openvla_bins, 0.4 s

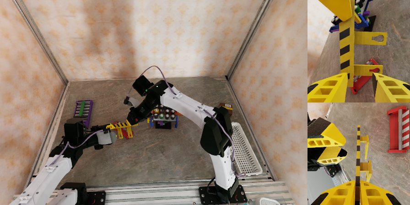R -103 93 743, -61 64 46, 50 -13 85, 5. L -188 137 756, 67 -15 72, 24 97 -2, 33. Camera 833, 2 -62 -78

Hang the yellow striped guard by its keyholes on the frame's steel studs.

152 87 122 172 160 147 0 128 128 128 128 128 128 90
